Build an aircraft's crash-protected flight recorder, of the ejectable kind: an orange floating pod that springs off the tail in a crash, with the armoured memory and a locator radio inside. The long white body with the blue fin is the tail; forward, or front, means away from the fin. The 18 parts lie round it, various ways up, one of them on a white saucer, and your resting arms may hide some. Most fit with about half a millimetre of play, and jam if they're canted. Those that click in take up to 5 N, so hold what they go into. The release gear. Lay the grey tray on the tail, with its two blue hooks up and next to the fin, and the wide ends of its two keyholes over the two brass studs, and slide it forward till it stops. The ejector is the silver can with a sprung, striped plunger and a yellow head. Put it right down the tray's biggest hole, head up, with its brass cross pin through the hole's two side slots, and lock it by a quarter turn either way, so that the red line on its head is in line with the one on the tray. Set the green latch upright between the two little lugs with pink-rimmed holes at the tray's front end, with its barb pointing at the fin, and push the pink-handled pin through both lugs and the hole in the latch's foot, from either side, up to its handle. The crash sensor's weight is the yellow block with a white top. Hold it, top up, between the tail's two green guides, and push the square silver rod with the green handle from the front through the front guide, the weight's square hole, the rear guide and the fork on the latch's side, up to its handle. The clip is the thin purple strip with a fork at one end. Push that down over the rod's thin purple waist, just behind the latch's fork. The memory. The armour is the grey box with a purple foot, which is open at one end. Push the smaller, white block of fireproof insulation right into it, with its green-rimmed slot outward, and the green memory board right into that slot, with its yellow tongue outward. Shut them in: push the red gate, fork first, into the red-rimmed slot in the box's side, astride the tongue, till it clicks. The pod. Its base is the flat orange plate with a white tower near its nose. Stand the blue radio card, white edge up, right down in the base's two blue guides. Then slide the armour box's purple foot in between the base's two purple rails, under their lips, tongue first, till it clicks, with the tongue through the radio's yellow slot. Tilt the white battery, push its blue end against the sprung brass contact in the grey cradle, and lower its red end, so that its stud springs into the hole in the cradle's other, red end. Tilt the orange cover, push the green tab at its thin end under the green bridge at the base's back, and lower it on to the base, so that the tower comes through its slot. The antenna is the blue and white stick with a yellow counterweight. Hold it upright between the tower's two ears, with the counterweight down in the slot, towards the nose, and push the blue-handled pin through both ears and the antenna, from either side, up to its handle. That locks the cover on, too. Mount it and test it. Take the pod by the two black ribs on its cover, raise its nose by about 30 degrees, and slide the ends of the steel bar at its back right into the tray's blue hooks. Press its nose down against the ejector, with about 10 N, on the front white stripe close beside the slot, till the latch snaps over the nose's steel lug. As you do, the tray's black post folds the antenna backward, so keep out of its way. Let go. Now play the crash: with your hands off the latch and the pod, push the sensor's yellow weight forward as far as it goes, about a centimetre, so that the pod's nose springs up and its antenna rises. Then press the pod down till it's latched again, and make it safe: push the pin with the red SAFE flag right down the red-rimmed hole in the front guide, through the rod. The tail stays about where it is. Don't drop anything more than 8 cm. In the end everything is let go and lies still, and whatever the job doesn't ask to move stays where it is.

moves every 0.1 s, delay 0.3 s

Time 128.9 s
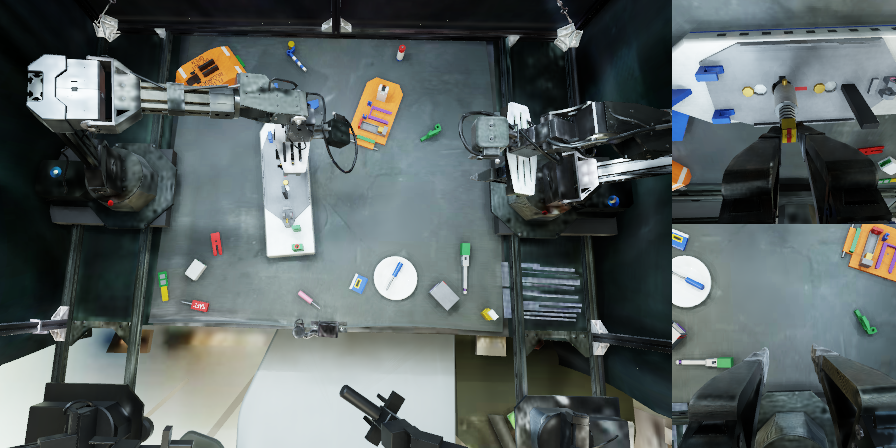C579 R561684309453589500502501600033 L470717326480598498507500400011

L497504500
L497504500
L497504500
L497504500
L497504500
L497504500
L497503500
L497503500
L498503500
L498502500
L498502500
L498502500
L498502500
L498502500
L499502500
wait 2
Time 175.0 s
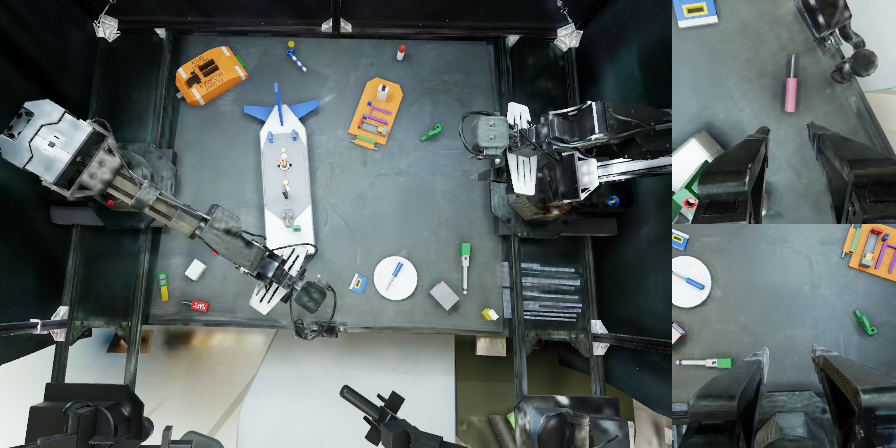C579 R561683309453588500502501600033 L476729254526594478444497417029

L507493496499500497500
L507493497
L507493496
L507493497
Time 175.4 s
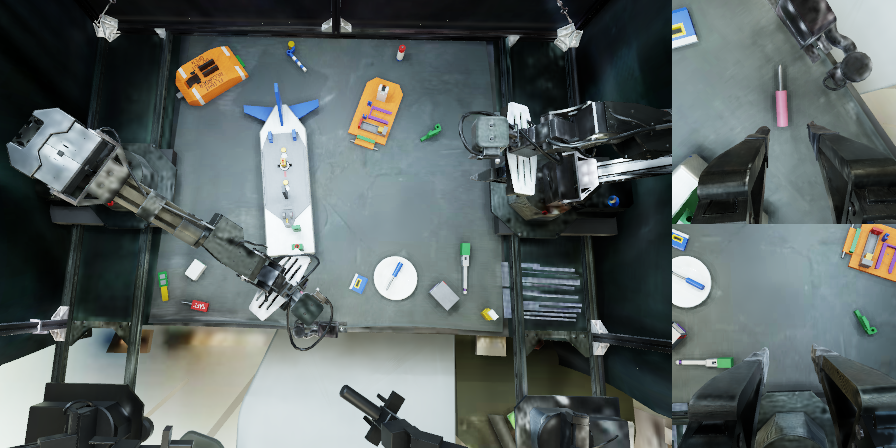C579 R561683309453588500502501600033 L477732251528593477438499421029

L507493497
L507493497
L506493496
L506493496
L507493497
L507493497
L507493497
L507493497
L506493497
L505494498
L503496499
L503497499
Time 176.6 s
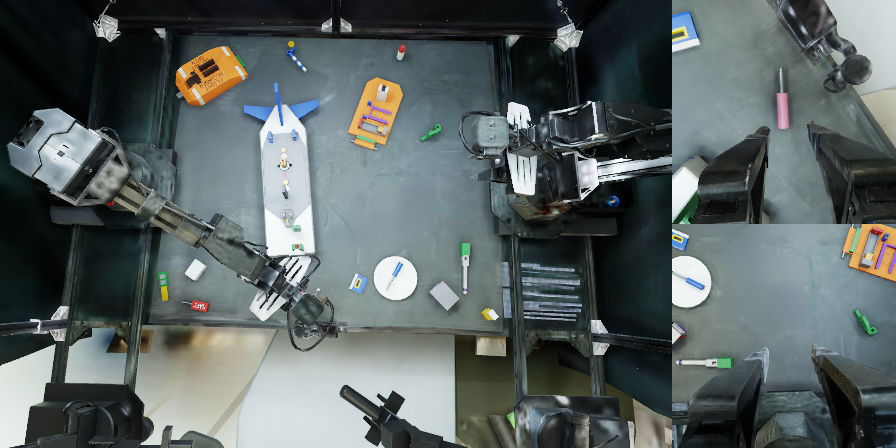C579 R561683309453588500502501600033 L478732251528593477438500421029

L503497499
L503497499
L503497499
L503497499
L502497499
L501498499
L501498499
L502501499
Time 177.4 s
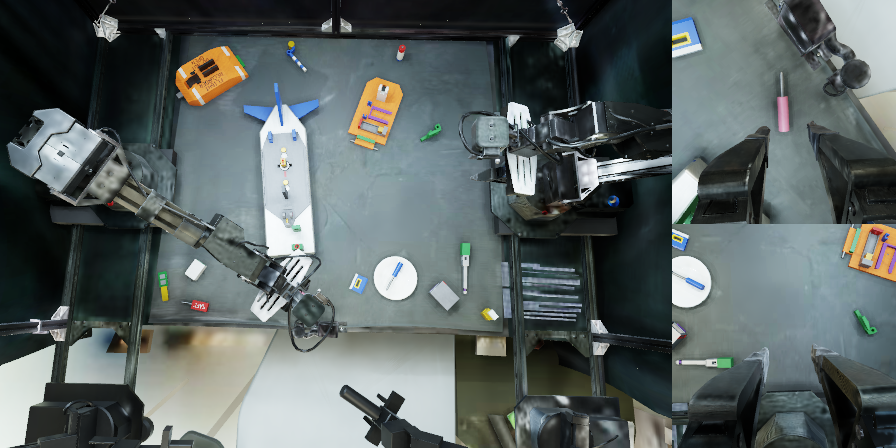C579 R561683309453588500502501600033 L478731250529593477438500421029

L503504499
L504512497
L504517497
L504516497
L504512497
L504510497
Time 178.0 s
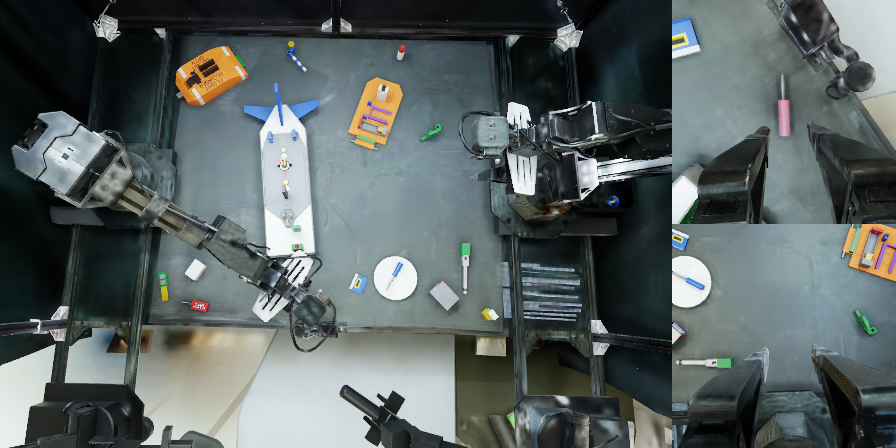C579 R561683309453588500502501600033 L479734250529593477438500421029

L504509498
L504508499
L503507498
L503505498
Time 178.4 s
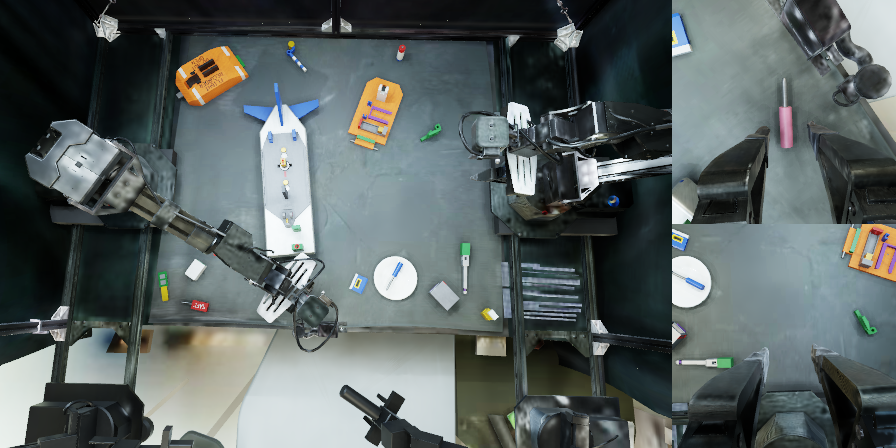C579 R561683309453588500502501600033 L480739249529593477439500421029

L502504499
L502503499
L502502499
hold
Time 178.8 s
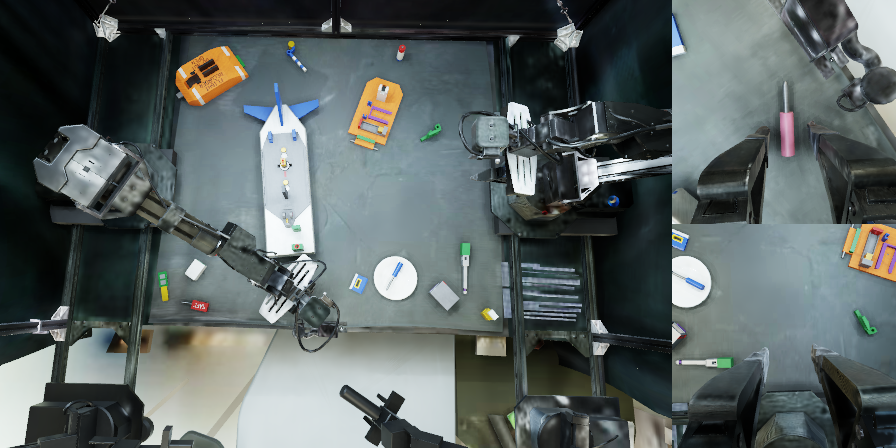C579 R561683309453588500502501600033 L481741249529593477439500421029

hold
hold
hold
hold
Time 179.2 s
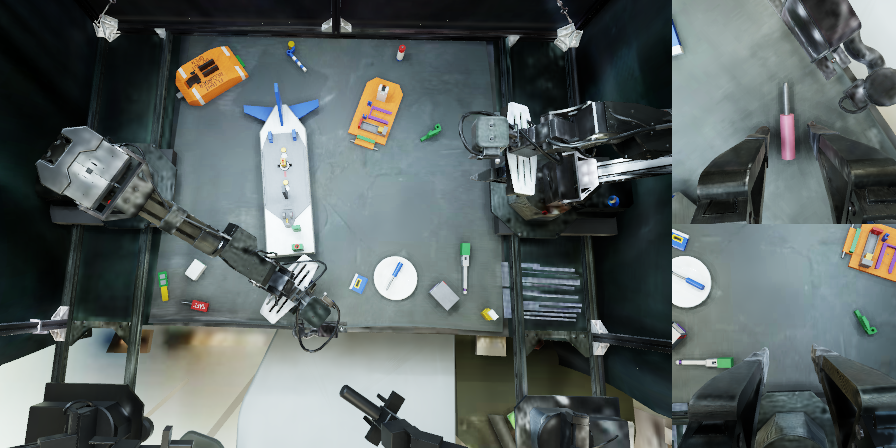C579 R561683309453588500502501600033 L481742249529593477439500421029

hold
hold
L500499499500500500470
L500499500500500500470
L500500500500500500484
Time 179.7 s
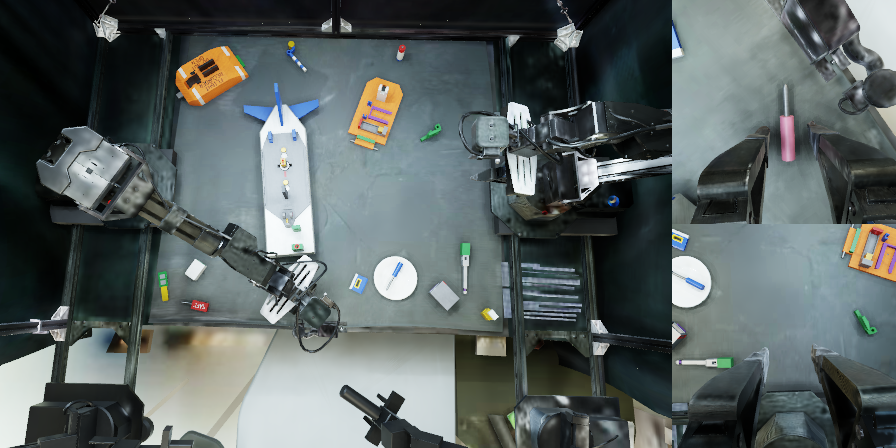C579 R561683309453588500502501600033 L481742249530593477438500421029

L500501500500500500490
L500500500500500500490
L500500500500500500490
hold
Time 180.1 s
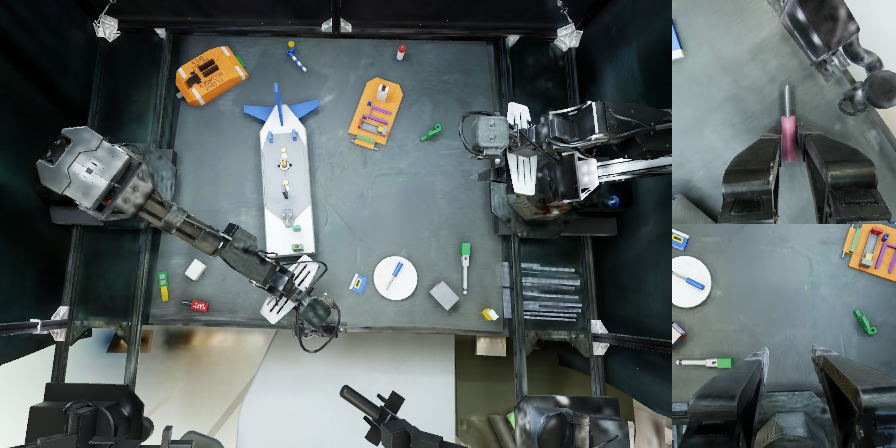C579 R561683309453588500502501600033 L481742249530592476438500421010

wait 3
R497504504502499497500 L500497500
R494508508504498495500 L500494500
R486519519509496487500 L497481504
R480526529512494482500 L494468506500499500490
R478534537513491477495 L484454518499497498490
R479538541513490475495 L473451531499495498490
R483541543510489474493 L462453543499492499490
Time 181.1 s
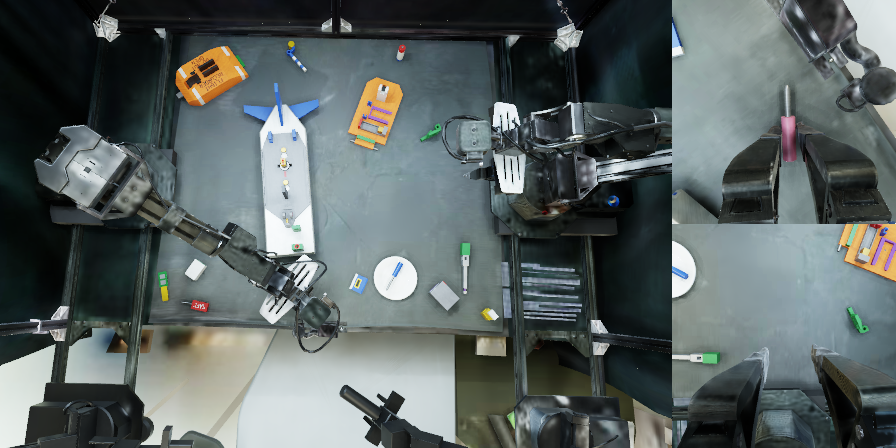C579 R559689312464593505497494600033 L481740249529593477438500422010

R487544543508488473500 L458456551499491499490
R493547544505487473500 L455459553500490499490
R497549543503486473500 L454460553500489499490
R503547540500487475500 L453462553500489499490
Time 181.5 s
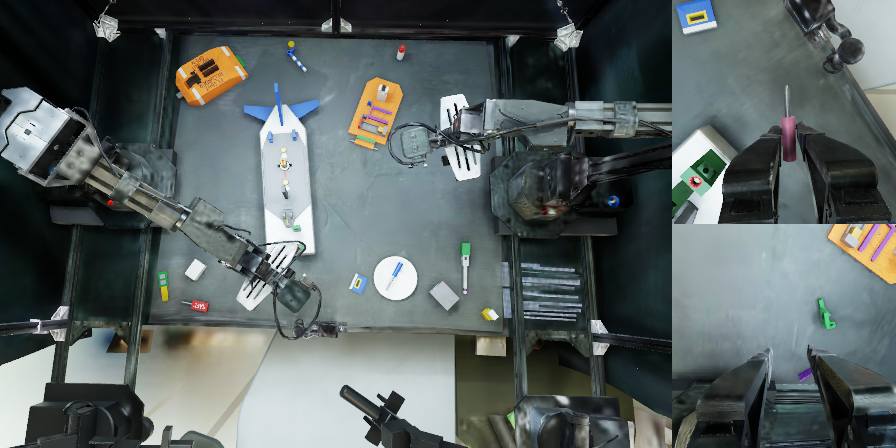C579 R552703326494599515479485597026 L471723258533592477442500419010

R506544536499488477500 L454463553500488499490
R506529525499492484500 L455464555500486500490
R504516516499495491500 L456465555500484500490
R501504508500497497500 L457467556500481501490
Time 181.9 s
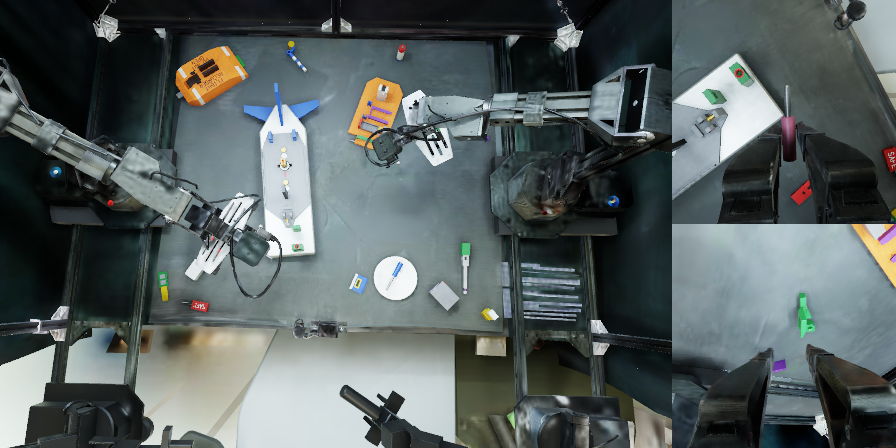C579 R552720338522596518461492592025 L458708273538590478450500413010

R500498505 L458469557501479501490
R500496503 L462474555501477502490
R500496503 L466476552501476502490
R500496503 L477484536501482502490
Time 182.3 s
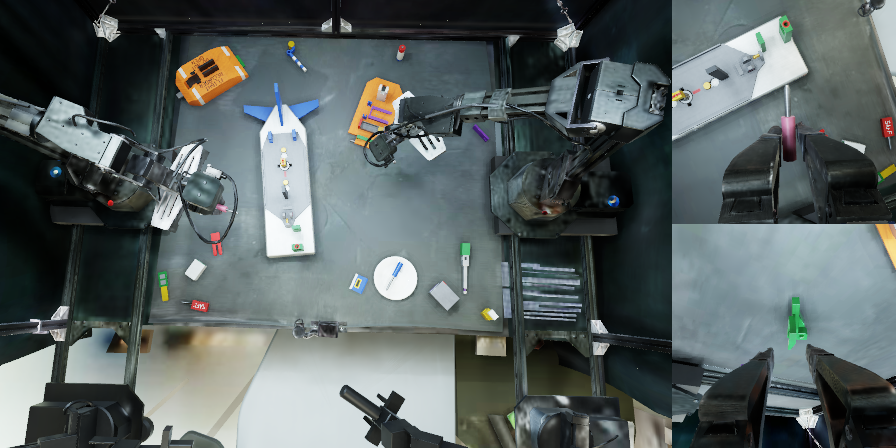C579 R554729344535592518453501588025 L442690294545588485469500405010

R500496503 L487491523501488501490
R500495502 L495498510500494502490
R500495502 L500501506500497502490
R500495502 L501503503500498503490
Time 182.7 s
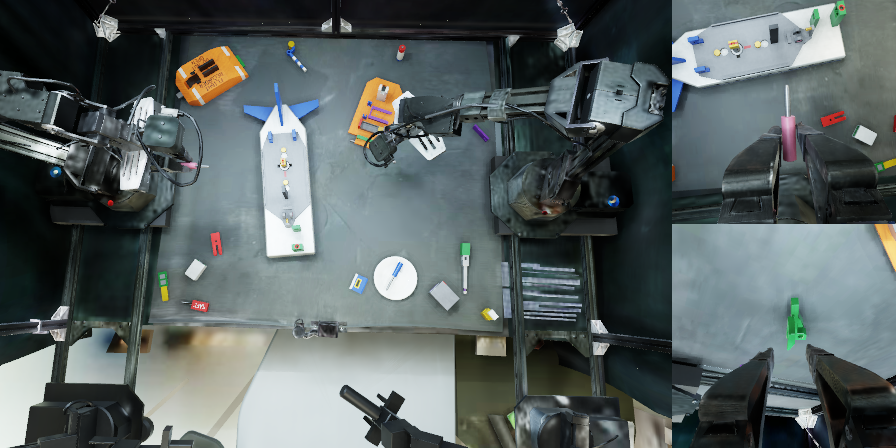C579 R554729345535592518453501588025 L432681309548587496492500400010

R500495502 L502503502501498503490
R499495502 L502504502
R499495502 L502504501
R500495502 L502504501
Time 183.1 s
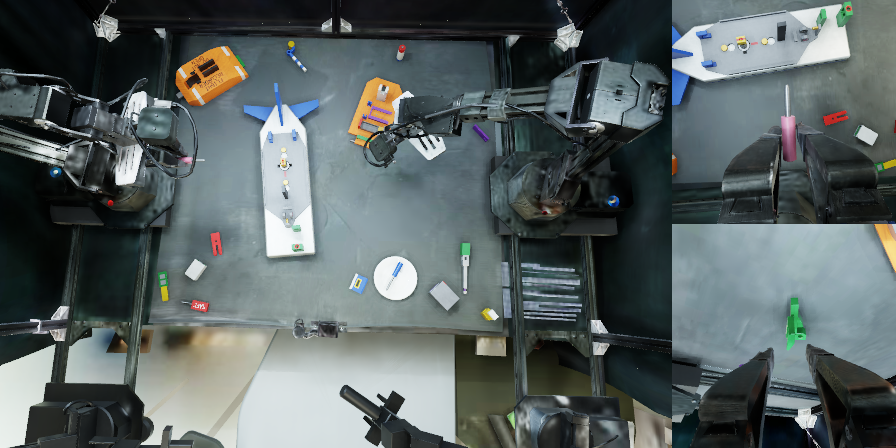C579 R554729345535592518453501588025 L431680311549587497495500400010

R500496502 L503504501
R500496502 L503504501
R500496502 L503504500
R500496502 L502504500
R500496502 L502504500
R500496501 L503504500
R500496501 L502505500
R500497500 L502505501
R500497500 L502505501
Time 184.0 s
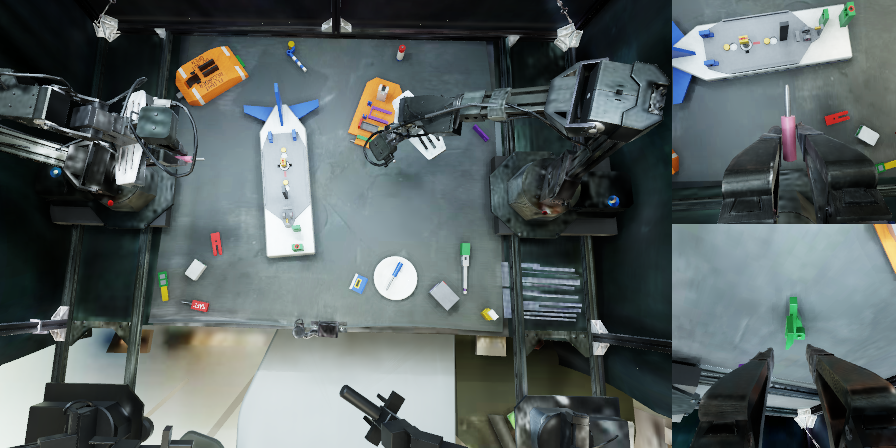C579 R554729345535592518453501588025 L430680311549587498496500400010

R500497500 L502505501
R500497500 L502505500
R500497500 L503504500
R500497500 L502504500
R500498500 L502503500
L502503500
L502503500
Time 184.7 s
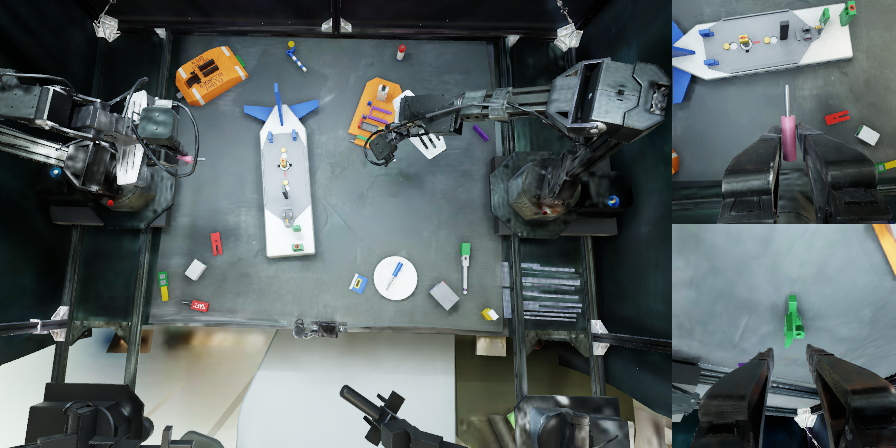C579 R554728345535592519453500588025 L431680311548588498496500400010

L502503500
L502503500
R501503500 L502503500
R501507501
R503514502
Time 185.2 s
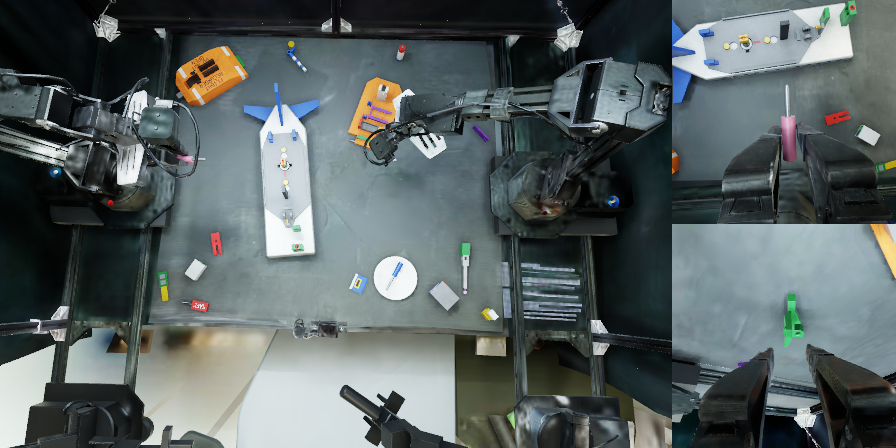C579 R553728345535592519453500588025 L431680311548588499496500400010

R506520502
R508522502
R508520501
R507518500
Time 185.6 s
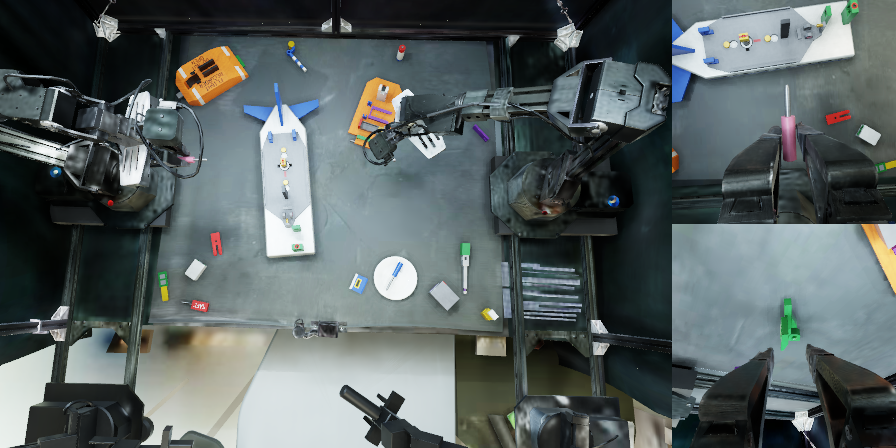C579 R553729346533592519452499588025 L431681311547588499496501400010

R508515500
R508515499499500497500
R508515500
R507513499
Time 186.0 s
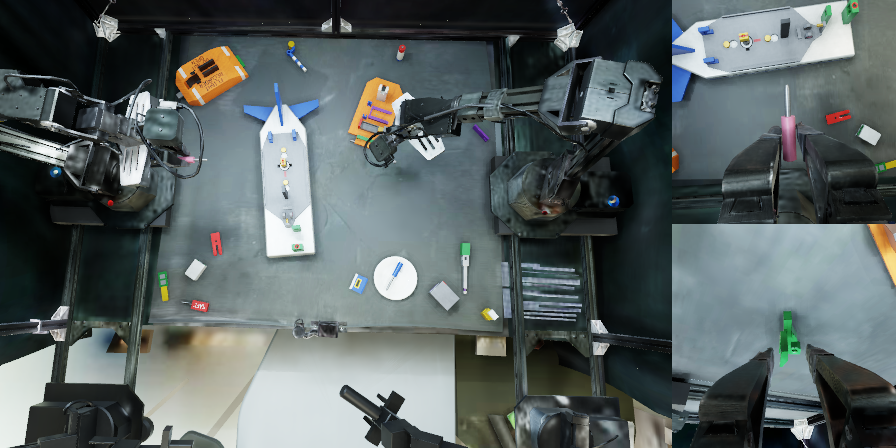C579 R553734346532593520451499587025 L431681311547588499496501400010

R507511500
R507511499
R507509499
R507508498
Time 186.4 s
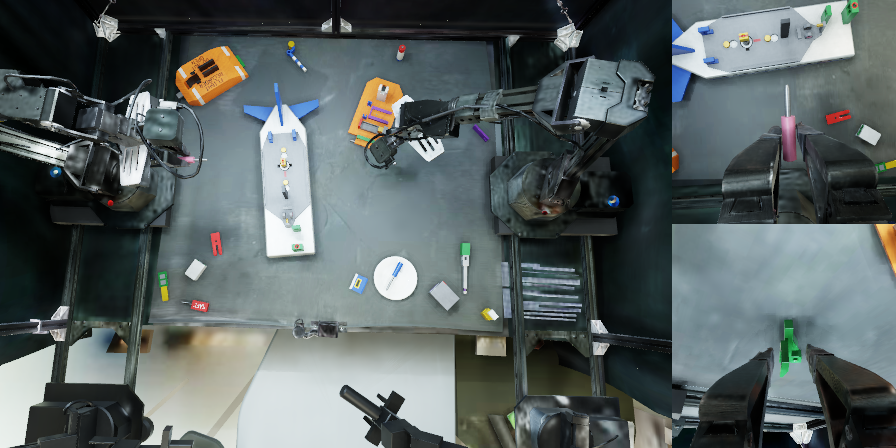C579 R554737347533592520450499587025 L431681311547588499496501400010

R507506499
R507506499
R507506499
R506506498
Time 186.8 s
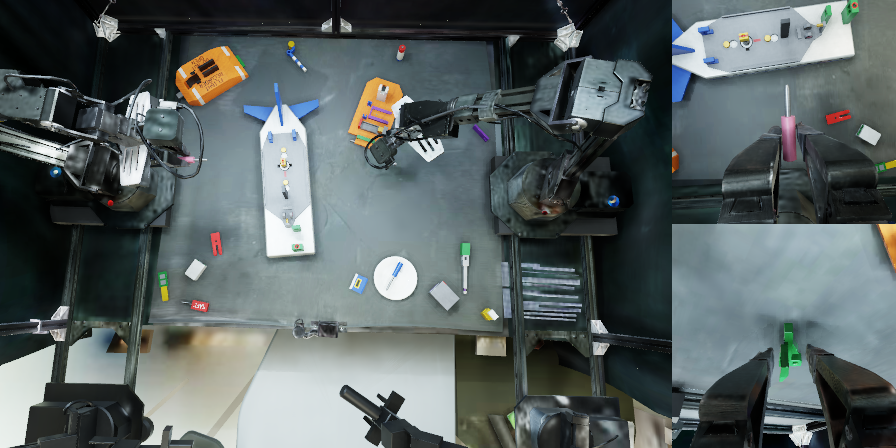C579 R554738347533592520450499587025 L431681311547588499496501400010

R506506498
R506506498
R506506498
R506506498
R504504499
R503503499
R502502500
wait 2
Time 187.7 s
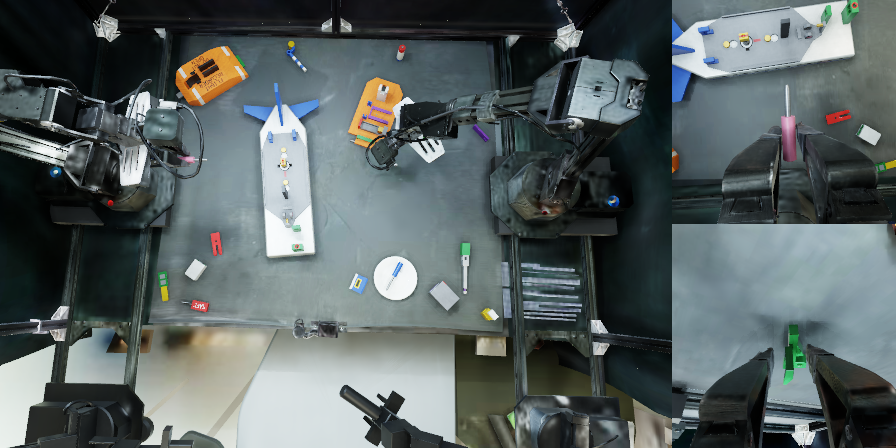C579 R555739347534592519451500587025 L431681311547588499496501400010

hold
R501498500
R501496500500500501500
R500496500
R499496500
R498495501
R498495501
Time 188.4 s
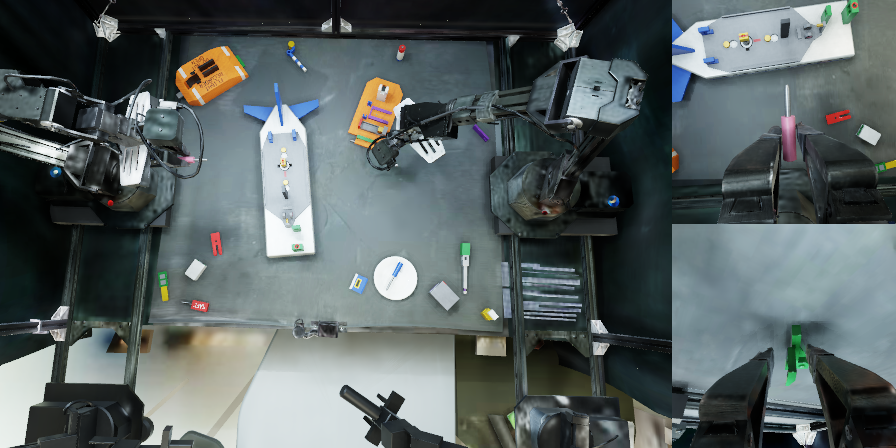C579 R556739346535592519451501587025 L431681311547588499496501400010

R498495501
R498495500
R498495500
R498497500
R499498500
R499498500
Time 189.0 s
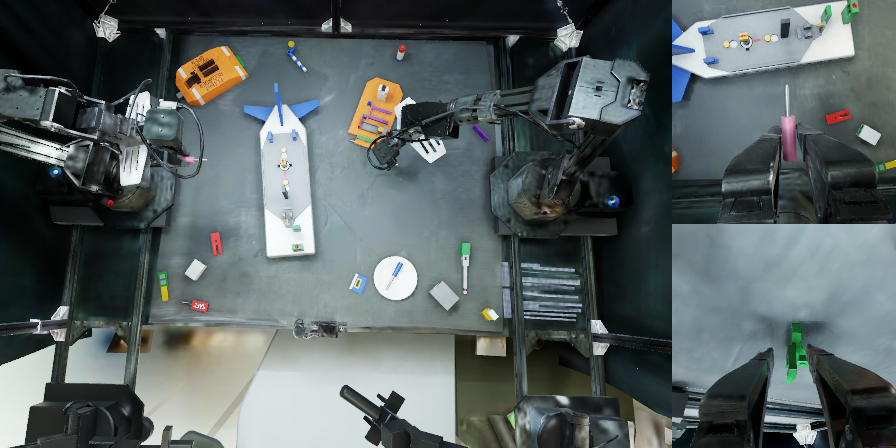C579 R556739346535592519451501587025 L431681311547588499496501400010

R498498500
R498498500
R498498500
R498497500
R498497500
R498498500
R498498500
R498498500
R498498500
R498498500
hold
R498499500
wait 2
R500500500500500501475
R500500500500500500475
R500500500500500500489
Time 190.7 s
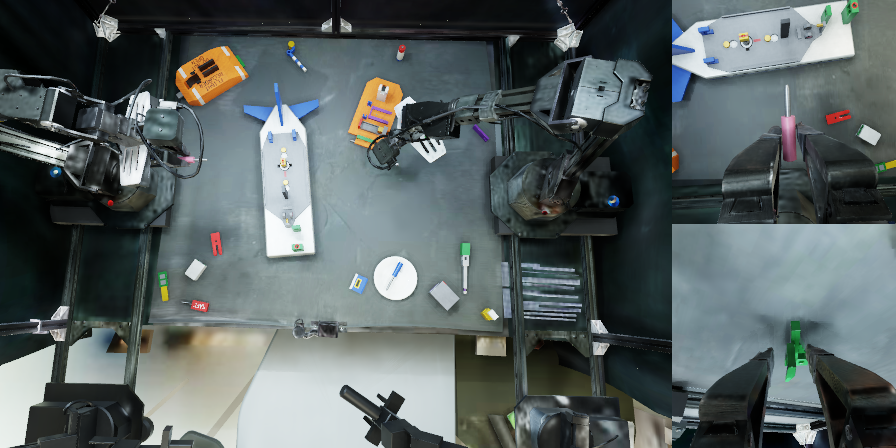C579 R556738347534592519451500587025 L431681311547588499496501400010

R500500500500500500496
R500500500500500500496
R500500500500500500496
hold
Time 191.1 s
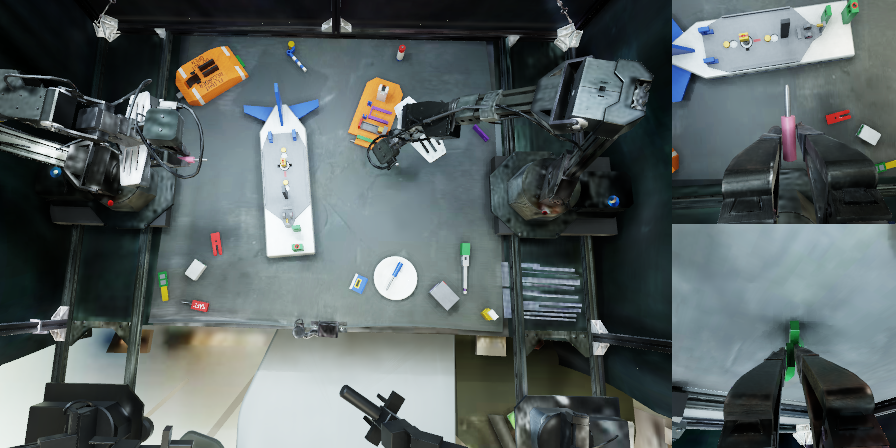C579 R556738347534592519451500587006 L431681311547588499496501400010

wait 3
R500497500 L502505497500501501490
R500494500 L506511494501501502490
R494484497500500504496 L515527486504501505490
R487476494500500507496 L522543479507501508490
R469474483501500517496 L529555476511500508490
R452476474501500525496 L531560478513498507490
R438478464499500532496 L531562480514497504490
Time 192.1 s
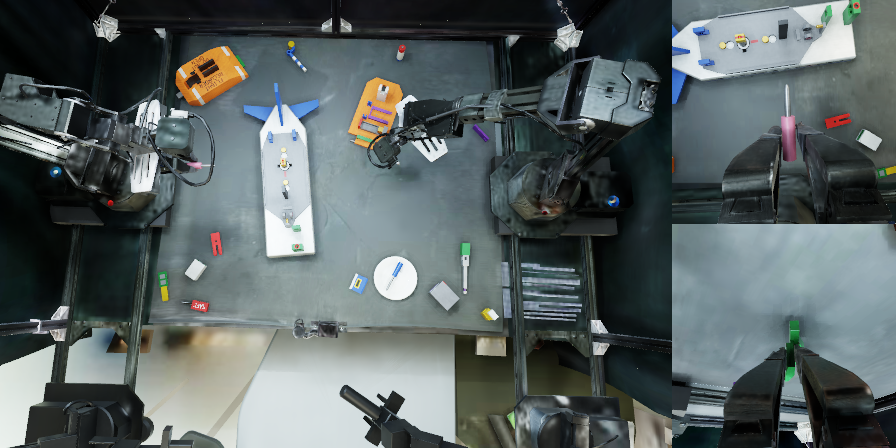C579 R556735346532593519452499588005 L435686308544590501497503400010

R434480460497501535496 L530563483514496503490
R433481458494503536496 L528561486513496501490
R435482456492503535496 L525559488512496499490
R437483455490503534496 L519548492509498498490
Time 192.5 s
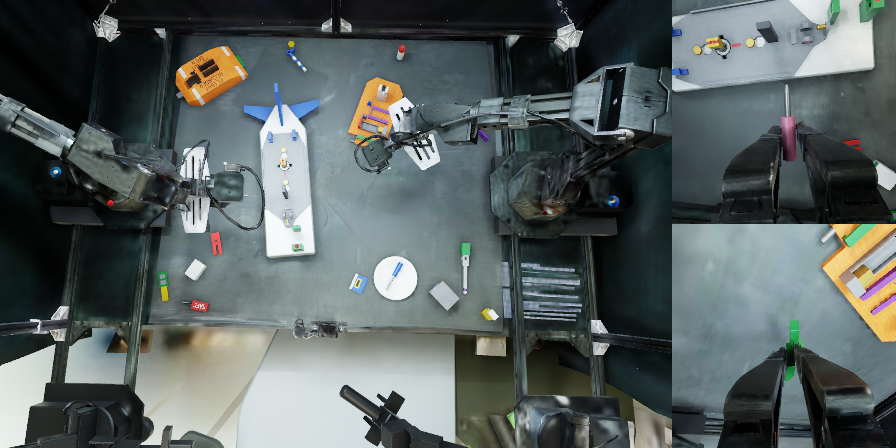C579 R540727337504598519456485588005 L446707299536592516502516401010

R437483454488504534496 L513538495506500498490
R438482454486504533496 L507521498503501499490
R438482454485505533496 L503510500
R439485455483505532496
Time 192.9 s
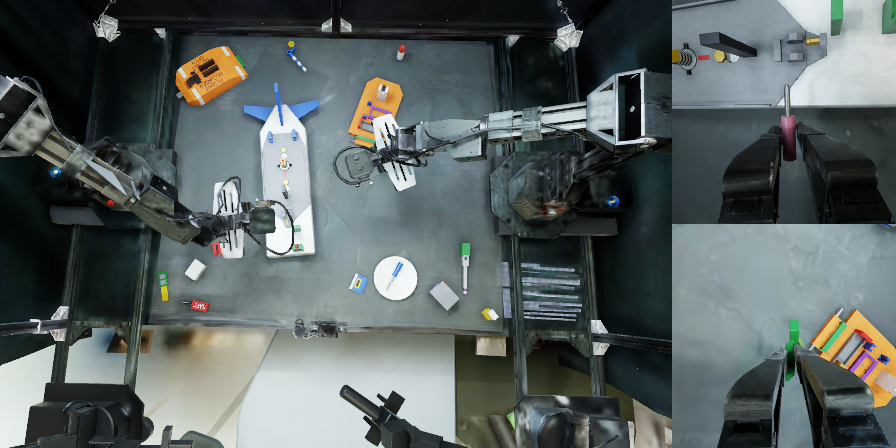C579 R517721323463592511468476592005 L454728295534589530507529405010

R439485454483504531496
R440485457482505530496 L499497501
R439483460482506530496 L499496501
R452491470486504523496 L499497501
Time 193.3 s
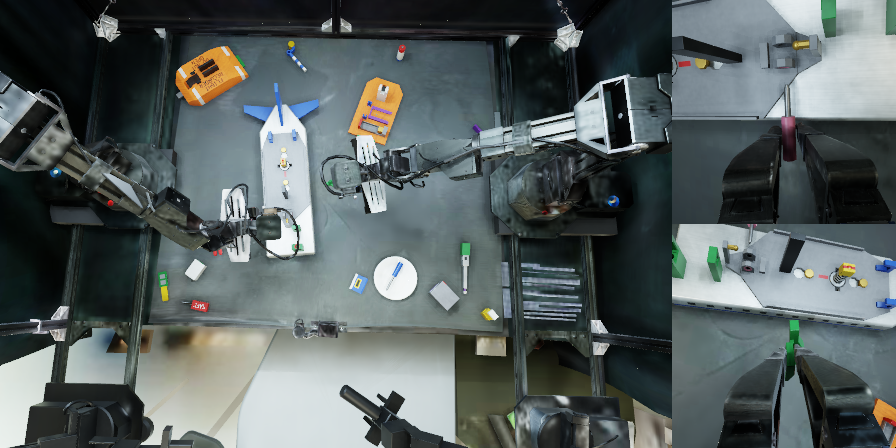C579 R496715308429571499483484597005 L456732295534589531506531405010

R466499478490503516496 L499497501
R480503488495502509496 L499497501
R489502492497500505496 L499497501
R493500495499500503496 L499497501
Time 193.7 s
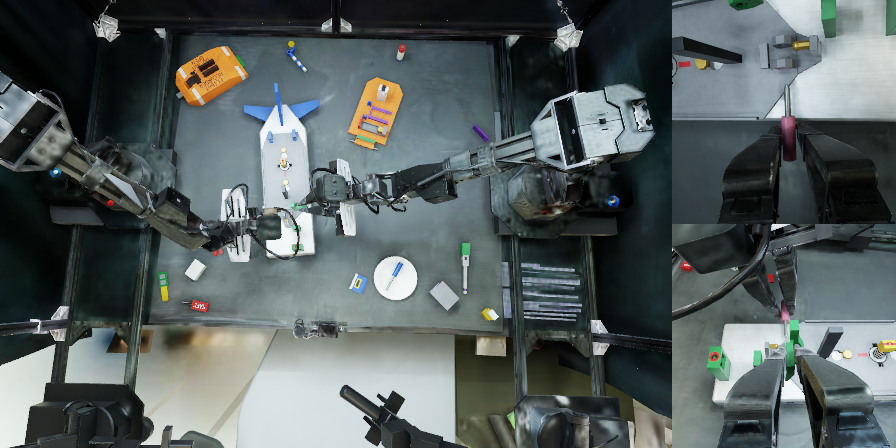C579 R478712296411546493491498600005 L456733295535589531507531405010

R494498497 L499497501
R495498497 L499498501
R495498496 L498500501
R495498496 L498500501
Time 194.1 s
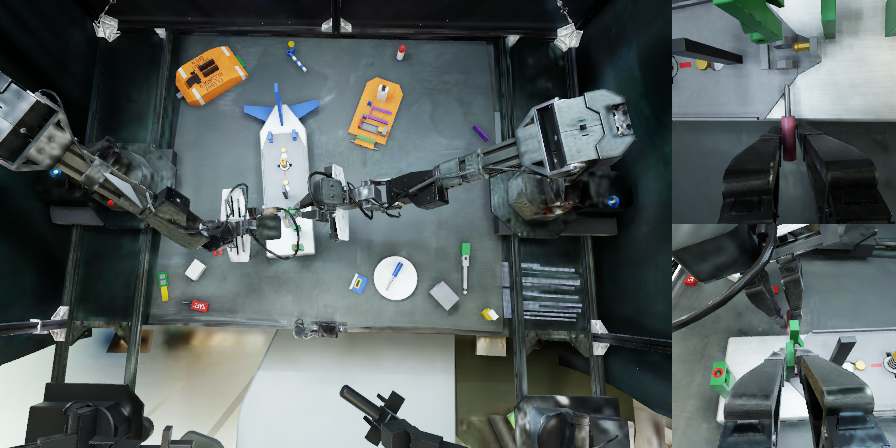C579 R476713295409541493493501600005 L456732295535588531507530405010

R495498496
R495497496
R495497496
R495497496
R495497496
R496498496
R498500497
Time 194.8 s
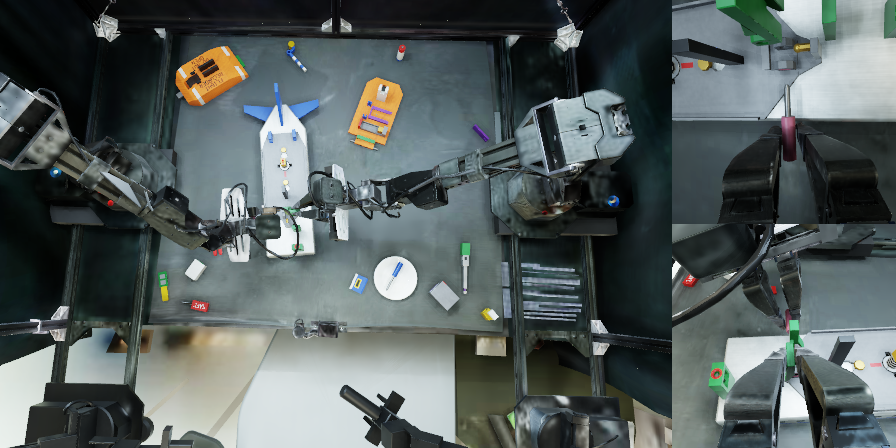C579 R476713295409541493493501600005 L456732295535588531507530405010

hold
hold
hold
R500501499
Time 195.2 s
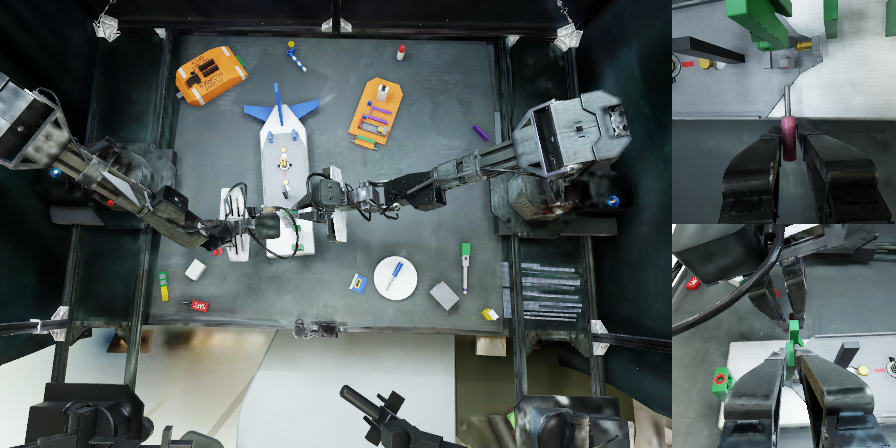C579 R475713294409540493492501600005 L456732295535588531507530405010

R500502500
R500506500499500500496
R500508501
R501508501
R500508502
R501509502498501500496
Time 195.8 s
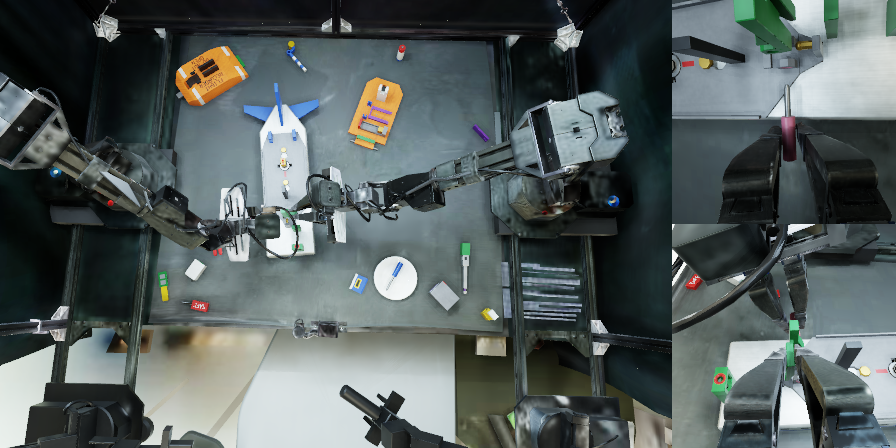C579 R474714293408539492492500600005 L456732295535588531507530405010

R501509503
R502507503
R502506503
R503507503
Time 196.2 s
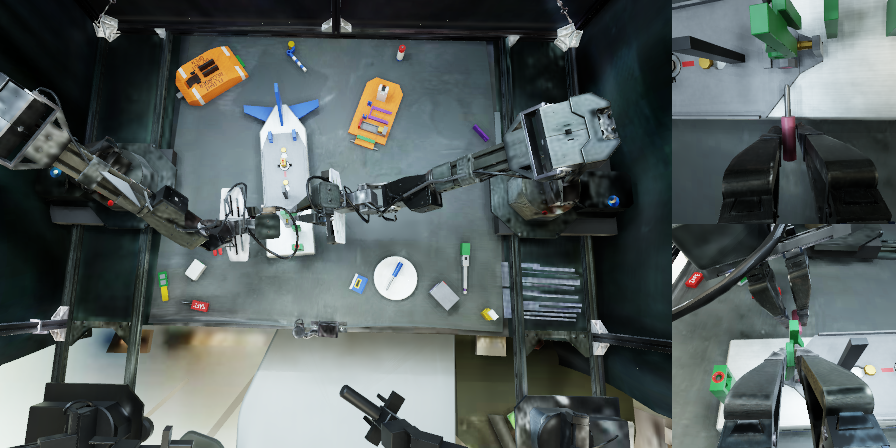C579 R474716293408539492492501600005 L456732295535588531507530405010

R503506503
R503506503
R503506503
R503506503
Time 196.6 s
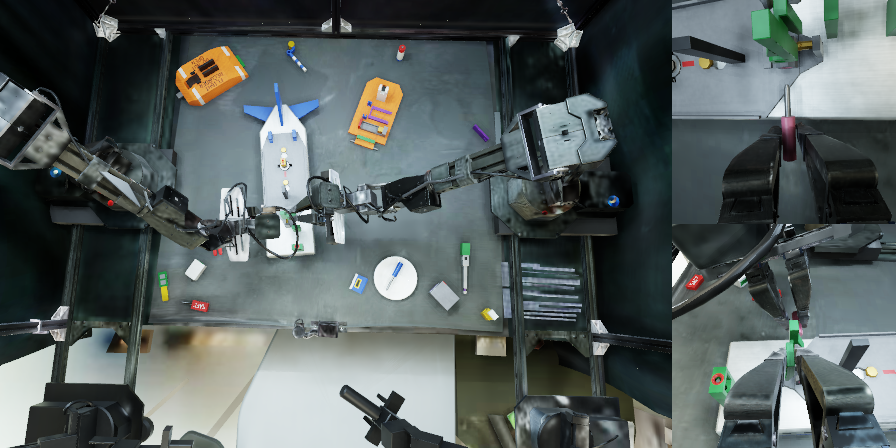C579 R473716293408537492492501600005 L456732295535588531507530405010

R503506503
R503506503
R503506503
R503506501
R503505501
R502501500
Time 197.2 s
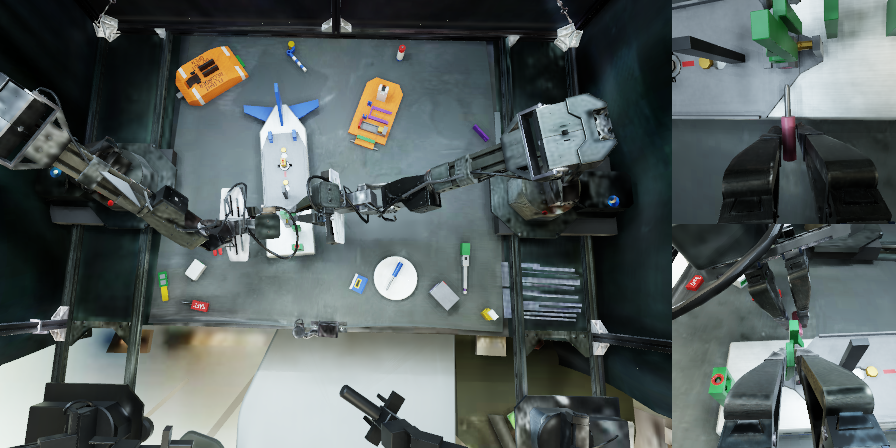C579 R473716293408537492492502600005 L456732295535588531507530405010

hold
R500498500
R500497500
R500497500
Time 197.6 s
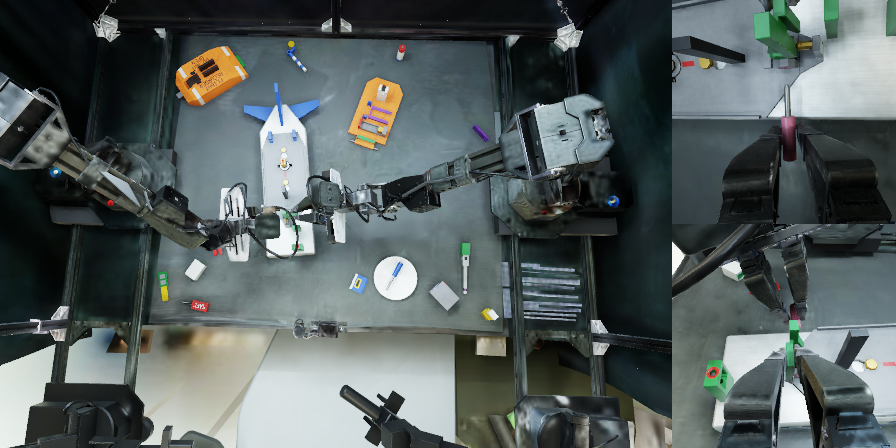C579 R474718294408539492492502600005 L456732295535588531507530405010

R500497500
R500497500
R500497500
R500497500
R499497500
R500497500
R500497500
R500497500
R499497500
R499497500
R499497500
R499497500
R499497500
R499497500
R499497500
R500501500
R500504500
R500506499
R501510499
R501512499
R502513499
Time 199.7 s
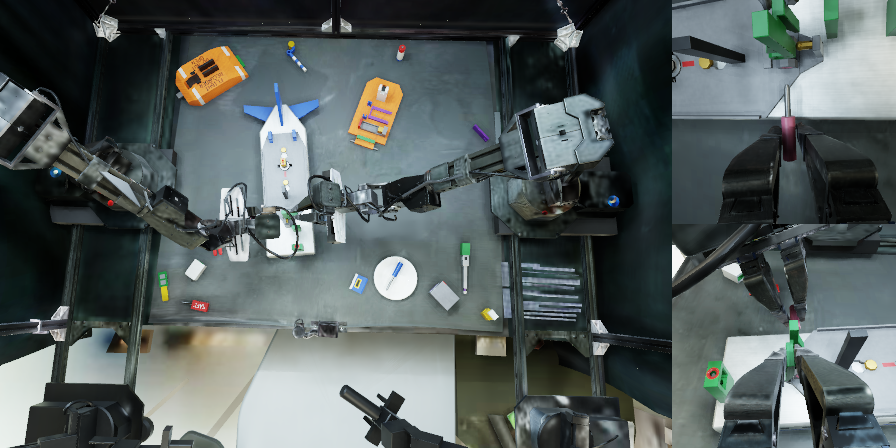C579 R474718294408538492493502600005 L456732295535588531507530405010

R502514499
R502512499
R503512499
R503512499
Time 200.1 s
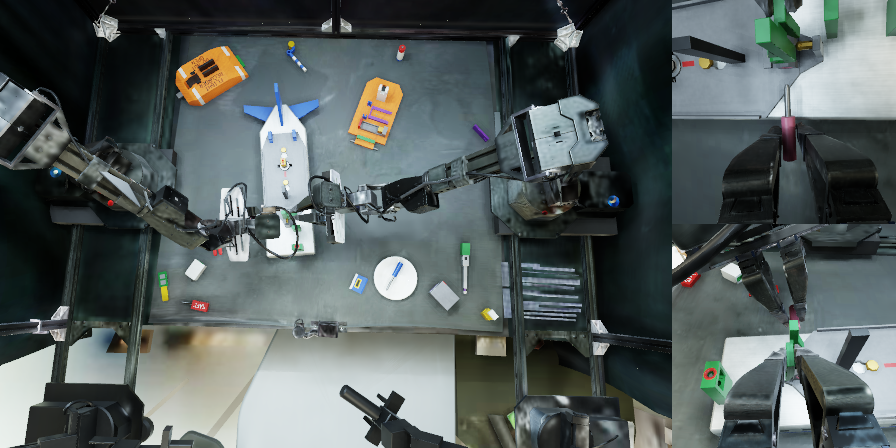C579 R474719294407537492493502600005 L456732295535588531507530405010

R503512499
R503512499
R503512499
R503512499
R503511499
R503511499
R503511499
R503509499
R503507499
R503508499
R503507499
R503507499
R503508499
R503508499
R503508499
R503508499
R503508499
R503506499
R503505499499500497496
R503501499
R503498499
R503498499
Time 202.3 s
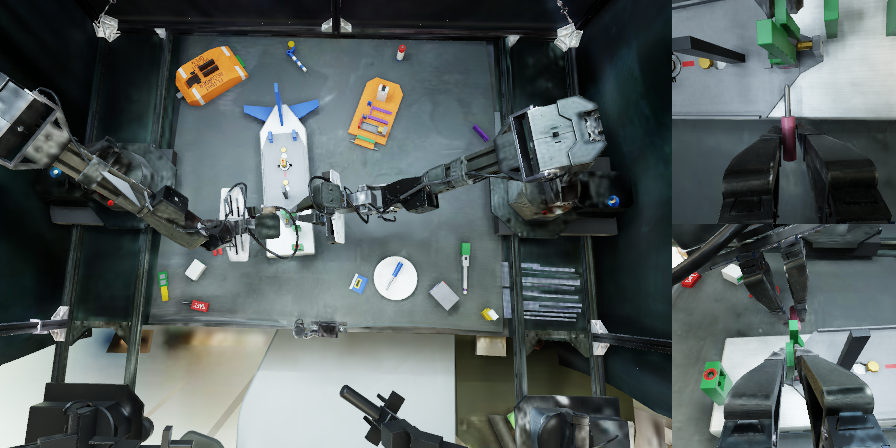C579 R473719294407536492493502600005 L456732295535588531507530405010

R503497499
R502497499
R502498499
R502498499
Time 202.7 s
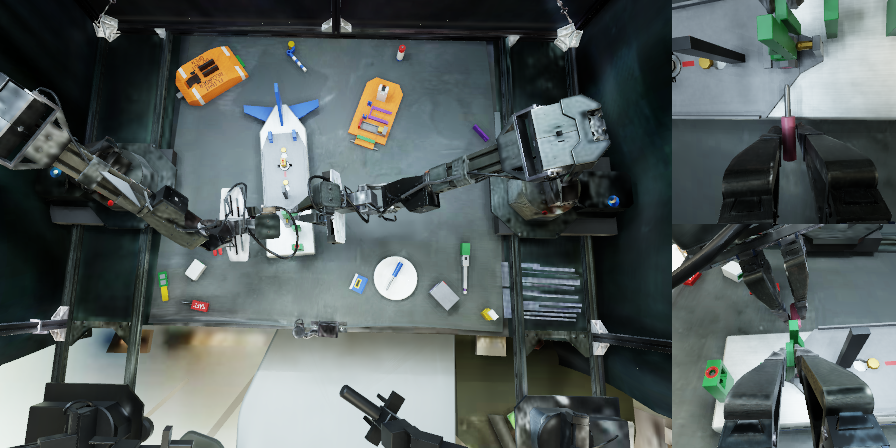C579 R474719294408538492493503600005 L456732295535588531507530405010

R502498499
R501498499
R500497499
R500496499
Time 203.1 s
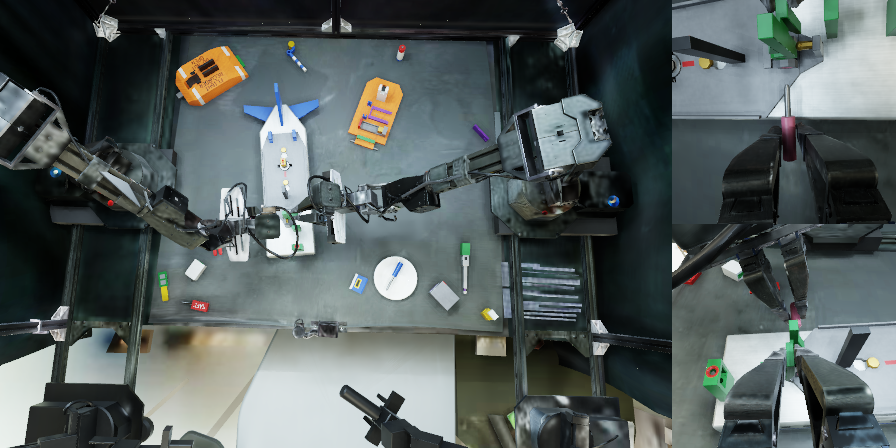C579 R474719294408539492493503600005 L456732295535588531507530405010

R500496499
R500496499
R500496499
R500496499
R500497499
R500497499
R499496499
R499497499
hold
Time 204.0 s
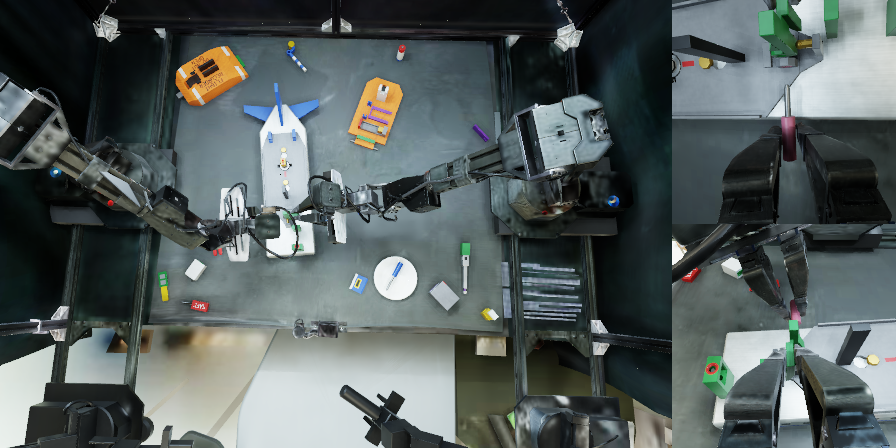C579 R475719294408539492493503600005 L456732295535588531507530405010

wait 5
R498501500
R497502500
R497504500
R497504500
R498505500
R498507500
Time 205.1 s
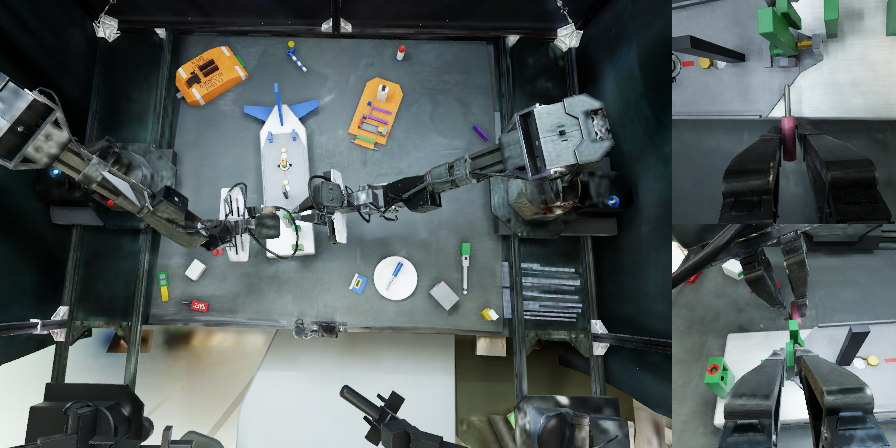C579 R475719294408539492493503600005 L456732295535588531507530405010

R498509500
R500500500
R500500500
hold
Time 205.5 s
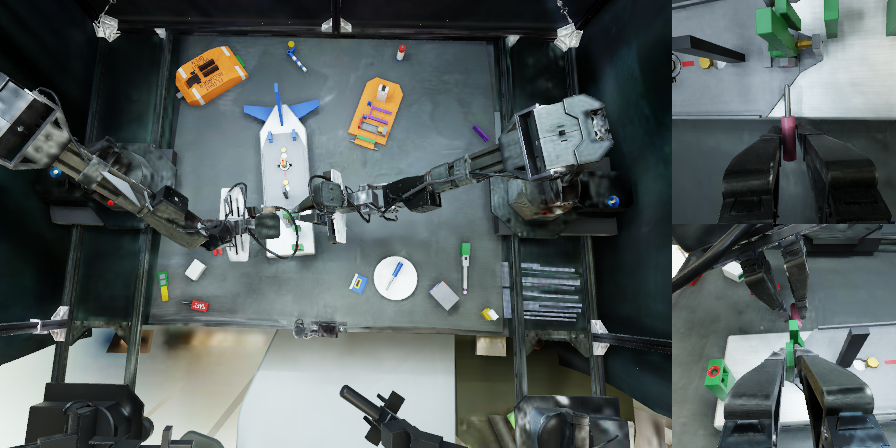C579 R474718294408538492493503600005 L456732295535588531507530405010

hold
hold
hold
hold
